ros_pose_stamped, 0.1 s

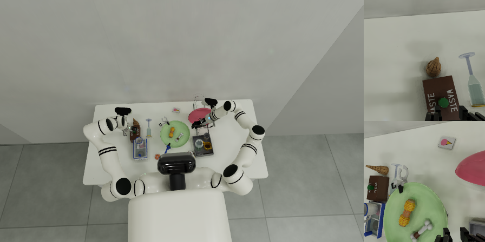R 419 -133 170, 8 56 -82, 14 -82 -55, 21. L 457 274 129, 30 -4 -95, -16 -99 -1, 33. Camera -187 -10 1438, 46 -3 -89, -9 -100 -1
right_pose: {position: {x: 0.4194, y: -0.1332, z: 0.1696}, orientation: {x: -0.953, y: -0.054, z: -0.059, w: 0.291}}
right_gripper: {position: 0.0206}
left_pose: {position: {x: 0.4572, y: 0.2740, z: 0.1285}, orientation: {x: 0.985, y: -0.078, z: 0.152, w: 0.009}}
left_gripper: {position: 0.0326}

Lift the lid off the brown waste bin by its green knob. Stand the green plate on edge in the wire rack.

right_pose: {position: {x: 0.4195, y: -0.1150, z: 0.1444}, orientation: {x: -0.953, y: -0.059, z: -0.056, w: 0.291}}
right_gripper: {position: 0.0207}
left_pose: {position: {x: 0.4609, y: 0.2738, z: 0.1046}, orientation: {x: 0.982, y: -0.077, z: 0.174, w: 0.015}}
left_gripper: {position: 0.0332}
